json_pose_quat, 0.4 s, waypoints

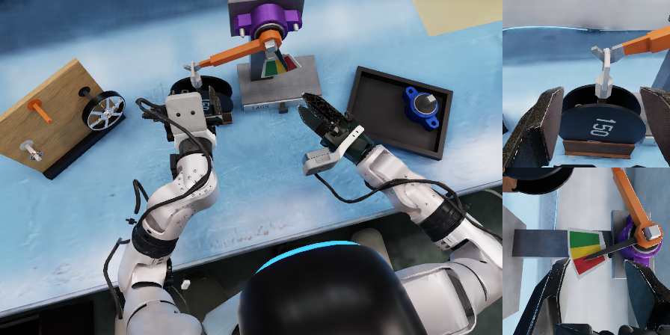R 325 -112 171, 84 55 1, -1 0 100, 41. L 377 74 191, 97 -8 -25, -8 -100 1, 58. Camera 80 40 720, 27 -6 -96, -23 -97 0
{"right": {"position": [0.325, -0.112, 0.171], "rotation": [0.338, 0.335, 0.620, 0.624], "gripper": 0.041}, "left": {"position": [0.377, 0.074, 0.191], "rotation": [0.026, 0.790, -0.029, 0.612], "gripper": 0.058}}

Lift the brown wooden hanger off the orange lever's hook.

{"right": {"rotation": [0.339, 0.342, 0.618, 0.621], "gripper": 0.042}, "left": {"position": [0.394, 0.067, 0.169], "rotation": [0.024, 0.789, -0.032, 0.613]}}
